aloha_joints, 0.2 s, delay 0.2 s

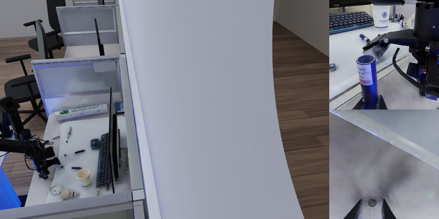R joints 26 116 80 -53 0 0, 335 -139 14, -1 0 -100, 44 -90 0, 20. L joints -43 119 31 85 0 2, 329 -16 80, 71 -70 -9, -70 -71 1, 12. Camera 874 -1278 1305, 13 79 -60, 99 -16 0
[-0.745, 2.071, 0.539, 1.483, 0.007, 0.043, 0.13, 0.450, 2.017, 1.396, -0.917, 0.006, -0.005, 0.23]

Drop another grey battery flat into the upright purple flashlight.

[-0.745, 2.071, 0.539, 1.483, 0.007, 0.043, 0.00, 0.452, 2.024, 1.392, -0.912, 0.006, -0.003, 0.20]
